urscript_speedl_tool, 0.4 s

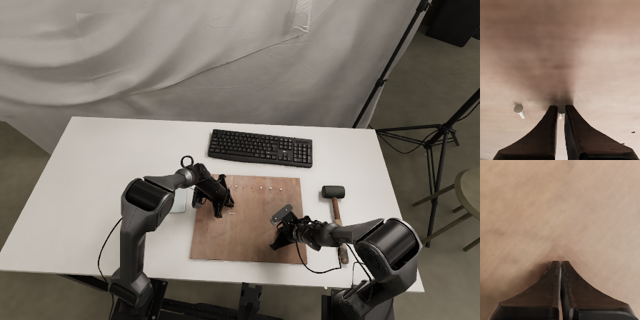R 156 925 324, -28 89 36, 79 0 61, 0. L -27 922 427, 47 88 -4, 6 2 100, 6. Camera 946, 1 83 56, 100 -1 0

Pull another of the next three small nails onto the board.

speedl(in_tool([0.000, 0.000, 0.000, 0.01, -0.01, 0.00]), a=5) # right
rq_move(255) # right
speedl(in_tool([0.003, -0.002, 0.002, 0.01, 0.00, 0.00]), a=5) # left
rq_move(214) # left
